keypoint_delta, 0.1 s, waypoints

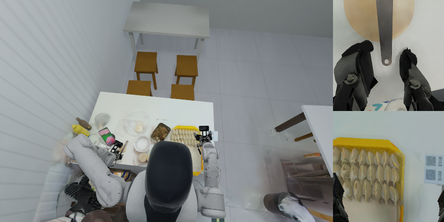R 301 1146 402, -1 58 81, 100 -3 3, 120. L -379 1351 266, 14 94 31, 92 -1 -38, 29. Camera 1364, 2 89 46, 100 -2 0

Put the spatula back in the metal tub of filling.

L500501499473499514527499492
